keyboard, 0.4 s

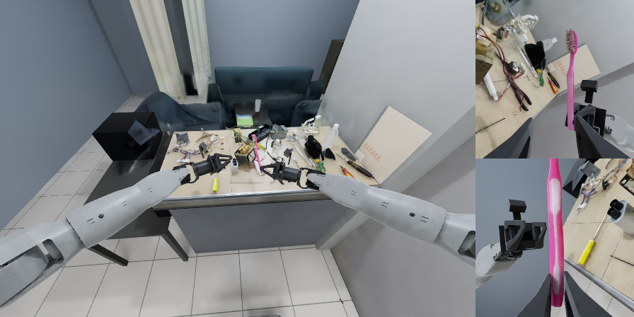R 109 523 470, -93 9 37, 27 84 47, 12. L -40 501 504, 88 5 47, 28 -86 -42, 39. Base. Head -3 45. Camera 704, 0 70 71, 100 0 0

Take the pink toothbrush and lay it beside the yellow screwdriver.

R> a30 r5 w1 i1 q1 j9 x12 L> d20 r4 w1 i2 e2 l8
